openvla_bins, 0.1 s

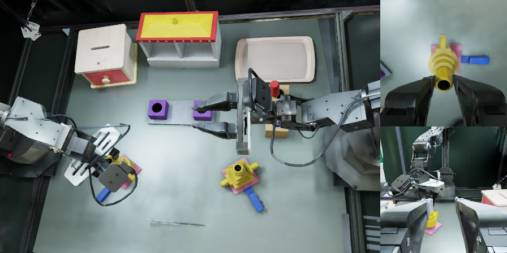R 14 -19 648, -98 0 19, 7 -94 35, 28. L -200 91 811, 21 34 92, -63 77 -14, 24. Camera 854, -18 -34 -92

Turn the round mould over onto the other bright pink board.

128 128 128 128 128 128 115 128 128 128 128 128 128 47
